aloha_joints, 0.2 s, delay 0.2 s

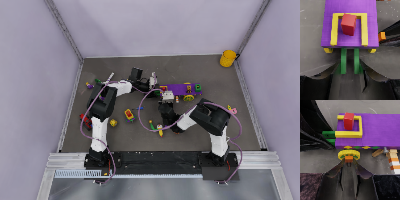R joints 54 112 39 52 49 16, 343 -38 47, 97 6 -24, 6 -100 -2, 13. L joints -23 122 77 -6 51 45, 404 10 32, 5 -87 -49, -100 -5 -1, 31. Camera -162 12 954, 49 4 -87, 0 -100 -4
[-0.403, 2.137, 1.350, -0.098, 0.899, 0.790, 0.34, 0.946, 1.947, 0.685, 0.913, 0.856, 0.285, 0.15]

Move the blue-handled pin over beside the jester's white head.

[-0.397, 2.129, 1.343, -0.114, 0.906, 0.796, 0.51, 0.959, 1.936, 0.673, 0.904, 0.871, 0.290, 0.32]
